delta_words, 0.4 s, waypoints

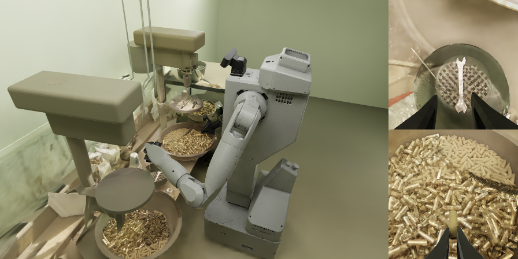R 61 1035 1480, -79 61 10, 12 0 99, 8. L -257 1083 1209, 0 89 46, 96 13 -23, 38. Camera 1240, 0 56 83, 100 0 0

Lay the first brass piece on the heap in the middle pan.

R left 40 down 25 near 20 tipnear 1 cw 1 tipleft 2 close 8 L right 0 tipaway 0 open 1
